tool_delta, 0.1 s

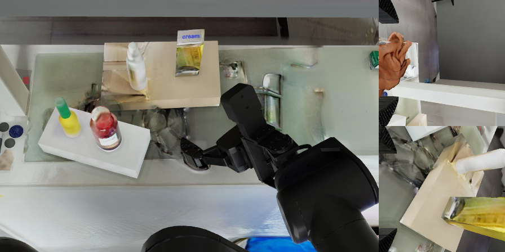R 54 837 369, -48 66 58, 78 1 63, 105. L -440 693 247, 13 27 95, 99 -1 -13, 105. Camera 857, 3 92 40, 100 -3 0

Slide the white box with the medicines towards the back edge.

R491487487508498491500
